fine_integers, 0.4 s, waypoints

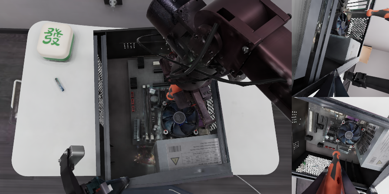R 304 -62 238, 3 8 -100, -94 -34 -6, 22. L 131 42 180, 40 -73 -55, 27 -48 83, 0. Camera 158 5 706, 27 -2 -96, -1 -100 1
30409,-6188,23790,-25043,17470,342,2237,13126,4237,17972,20973,5454,2770,0

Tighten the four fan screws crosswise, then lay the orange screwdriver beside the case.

27594,-9373,24132,-30129,5125,-194,0,12707,5279,15948,21758,5585,2738,0
